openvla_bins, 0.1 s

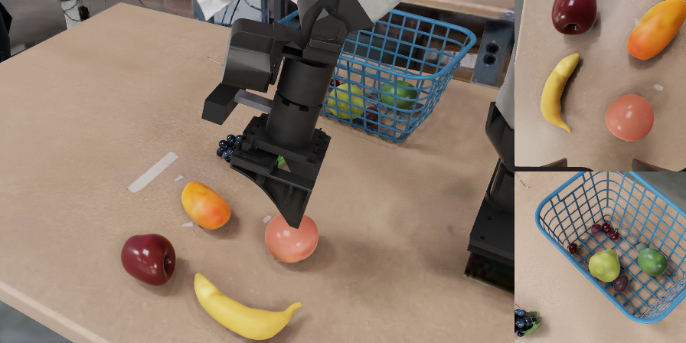R 58 41 699, -23 80 56, 27 -50 82, 74. Camera 605, -1 -78 -63

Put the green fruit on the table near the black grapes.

133 118 132 129 127 127 252
